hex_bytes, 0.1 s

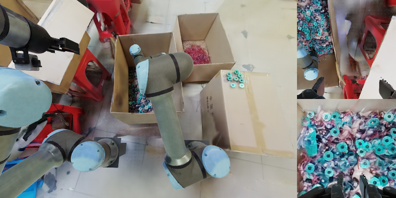R -33 949 600, 22 97 6, 5 5 -100, 29. L -310 355 317, -1 89 45, -100 -3 5, 87. Camera 1151, -1 94 33, 100 1 0

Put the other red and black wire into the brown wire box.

77F8399097F680A791AAC800800800800800800010
